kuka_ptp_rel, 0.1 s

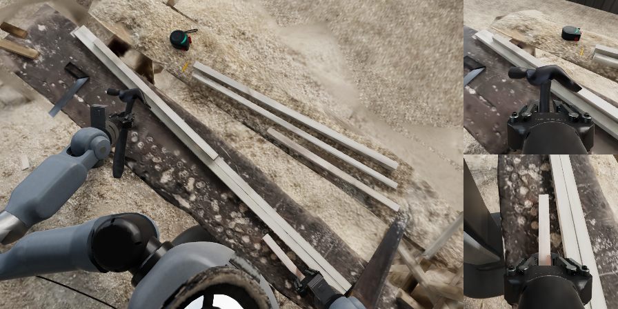R joints -144 -20 53 129 41 -19 -1, 191 -167 12, 7 42 -91, 98 -18 -1, 23. L joints 134 -48 -80 -119 -86 27 -25, 237 599 94, 52 33 -79, 55 -83 1, 29. Camera 123 46 1211, 20 16 -97, 63 -77 0

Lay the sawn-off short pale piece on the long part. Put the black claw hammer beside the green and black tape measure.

R: GRIP(0.5)
L: PTP_REL {A1 -1.79, A2 2.10, A3 0.84, A4 1.52, A5 -1.96, A6 -0.34, A7 -2.08}
L: GRIP(0.0)
